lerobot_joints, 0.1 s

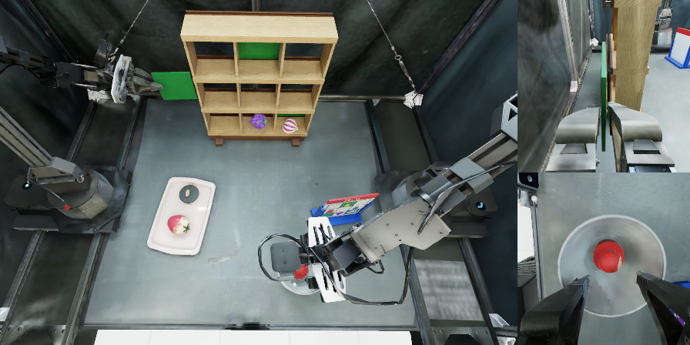R joints 32 2 20 -8 55 31, -184 -123 134, -2 24 -97, 99 10 0, 45. L joints 98 10 41 -79 83 141, 313 286 170, 4 -98 -19, -100 -4 -2, 5. Camera -259 -7 723, 46 -1 -89, 1 -100 2
{"right_j1.pos": 32.3, "right_j2.pos": 2.1, "right_j3.pos": 20.2, "right_j4.pos": -8.2, "right_j5.pos": 54.8, "right_j6.pos": 30.7, "right_grip.pos": 75, "left_j1.pos": 97.7, "left_j2.pos": 9.9, "left_j3.pos": 40.8, "left_j4.pos": -79.5, "left_j5.pos": 83.5, "left_j6.pos": 141.1, "left_grip.pos": 8}

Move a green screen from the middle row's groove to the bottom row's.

{"right_j1.pos": 32.3, "right_j2.pos": 2.1, "right_j3.pos": 20.2, "right_j4.pos": -8.2, "right_j5.pos": 54.8, "right_j6.pos": 30.7, "right_grip.pos": 76, "left_j1.pos": 96.8, "left_j2.pos": 15.4, "left_j3.pos": 41.9, "left_j4.pos": -79.6, "left_j5.pos": 82.7, "left_j6.pos": 146.4, "left_grip.pos": 0}
